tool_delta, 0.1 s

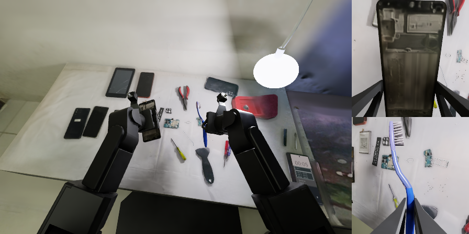R 116 532 271, -40 86 33, 91 41 3, 12. L -102 537 281, 25 89 38, 94 -32 13, 73. Base. Camera 644, 1 86 50, 100 -1 0

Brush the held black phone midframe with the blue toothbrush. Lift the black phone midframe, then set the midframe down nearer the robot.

R525512509490499500488 L491490502506497500490 B500500500
